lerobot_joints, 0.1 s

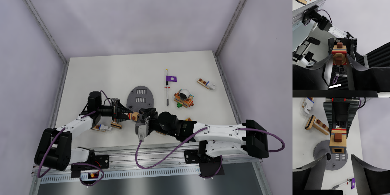R joints 70 63 34 10 9 -52, 174 16 191, 46 83 -31, 64 -6 77, 60. L joints -16 75 27 16 72 -98, 188 74 186, 0 -99 -15, 62 -12 78, 31. Camera -179 4 974, 50 -2 -86, -6 -100 -1
{"right_j1.pos": 69.8, "right_j2.pos": 62.8, "right_j3.pos": 34.1, "right_j4.pos": 10.2, "right_j5.pos": 9.4, "right_j6.pos": -51.8, "right_grip.pos": 63, "left_j1.pos": -16.3, "left_j2.pos": 74.7, "left_j3.pos": 27.4, "left_j4.pos": 16.3, "left_j5.pos": 71.8, "left_j6.pos": -98.0, "left_grip.pos": 33}

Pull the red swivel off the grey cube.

{"right_j1.pos": 69.1, "right_j2.pos": 63.1, "right_j3.pos": 33.4, "right_j4.pos": 12.9, "right_j5.pos": 8.1, "right_j6.pos": -52.6, "right_grip.pos": 63, "left_j1.pos": -15.5, "left_j2.pos": 74.7, "left_j3.pos": 27.2, "left_j4.pos": 16.3, "left_j5.pos": 68.8, "left_j6.pos": -98.5, "left_grip.pos": 0}
